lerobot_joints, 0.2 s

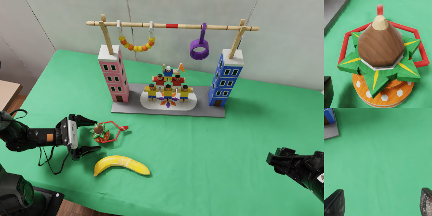R joints -6 43 -43 0 54 0, 215 -329 255, 62 -5 -78, -10 -99 -2, 67. L joints 30 121 -21 87 -61 8, 248 224 32, 42 -75 -50, -88 -48 -2, 91. Camera 10 -66 724, 49 11 -86, 21 -98 0
{"right_j1.pos": -5.7, "right_j2.pos": 42.8, "right_j3.pos": -42.8, "right_j4.pos": 0.2, "right_j5.pos": 54.3, "right_j6.pos": -0.2, "right_grip.pos": 67, "left_j1.pos": 29.5, "left_j2.pos": 121.4, "left_j3.pos": -20.8, "left_j4.pos": 86.6, "left_j5.pos": -60.6, "left_j6.pos": 8.5, "left_grip.pos": 91}

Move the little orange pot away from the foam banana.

{"right_j1.pos": -5.7, "right_j2.pos": 42.8, "right_j3.pos": -42.8, "right_j4.pos": 0.2, "right_j5.pos": 54.3, "right_j6.pos": -0.2, "right_grip.pos": 68, "left_j1.pos": 26.7, "left_j2.pos": 122.8, "left_j3.pos": -20.6, "left_j4.pos": 82.6, "left_j5.pos": -60.9, "left_j6.pos": 9.7, "left_grip.pos": 91}
